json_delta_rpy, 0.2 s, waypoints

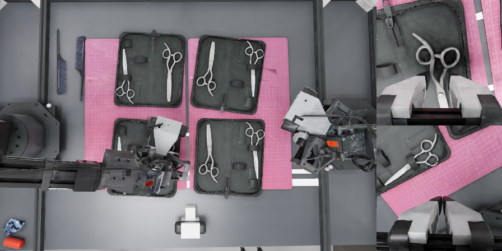R 1 -260 133, 9 14 -99, 85 -53 0, 0. L -55 77 31, 13 2 -99, -29 -96 -5, 23. Camera -3 1 700, 5 0 -100, -1 -100 0

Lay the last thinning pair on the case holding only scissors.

{"right": {"position": {"x": 0.0, "y": -0.1, "z": -0.1}, "rotation": {"roll": -0.1, "pitch": 0.0, "yaw": -0.1}}, "left": {"position": {"x": 0.1, "y": -3.7, "z": 3.3}, "rotation": {"roll": -0.6, "pitch": 0.1, "yaw": -0.4}, "grip": 0.00}}
